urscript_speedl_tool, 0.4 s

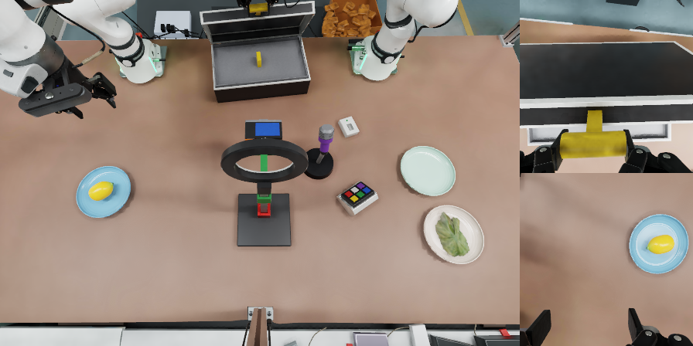R -436 575 377, 0 100 0, -94 0 -35, 84. L -13 616 776, 2 99 11, 100 -3 7, 62. Camera 943, -1 94 33, 100 1 0

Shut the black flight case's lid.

speedl(in_tool([0.000, 0.000, 0.000, 0.00, 0.00, 0.00]), a=5) # right
rq_move(15) # right
speedl(in_tool([-0.105, 0.000, 0.072, 0.00, 0.14, 0.00]), a=5) # left
rq_move(193) # left
